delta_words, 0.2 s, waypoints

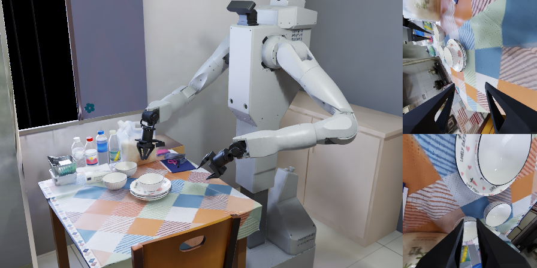R -287 777 1783, -16 97 -19, -55 -24 -80, 24. L 9 759 1570, -70 67 24, 64 74 -22, 59. Base. Camera 911, 0 34 94, 100 0 0

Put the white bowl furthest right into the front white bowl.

R left 21 down 4 away 38 cw 12 tipright 1 open 5 L right 0 open 1
